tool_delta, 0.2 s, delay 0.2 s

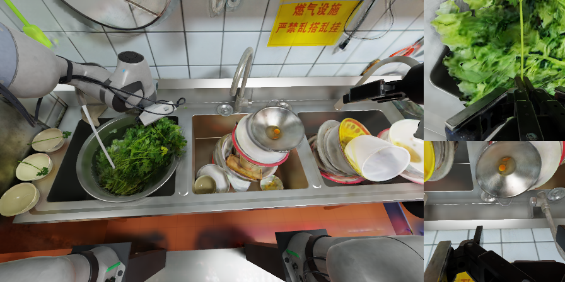R 384 303 302, -5 86 51, -100 -1 -7, 88. L -252 646 457, -8 100 2, -77 -5 -64, 5. Camera 937, 3 87 50, 100 -3 0

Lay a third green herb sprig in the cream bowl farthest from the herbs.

L495508481500500500499
